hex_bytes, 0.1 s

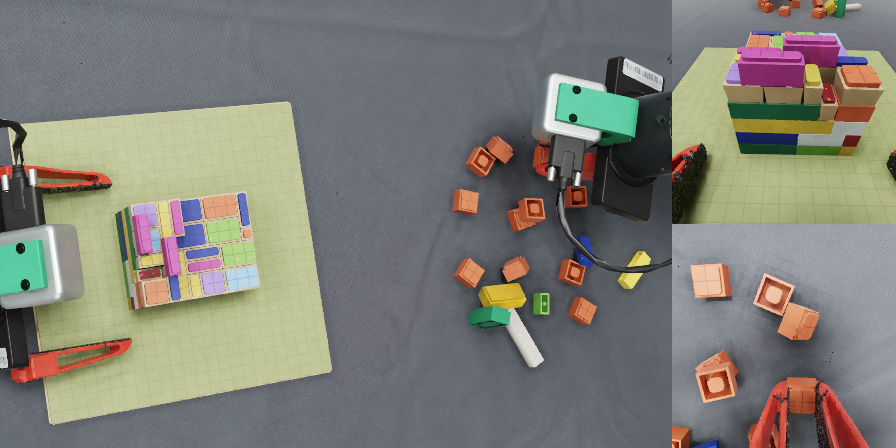R 474 679 153, -21 98 3, 18 0 98, 14. L 129 695 60, 93 34 15, 16 0 -99, 98. Camera 704, 39 91 12, 92 -39 0

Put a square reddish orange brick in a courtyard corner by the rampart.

8458027A08038027F0FFF800800800800800800000
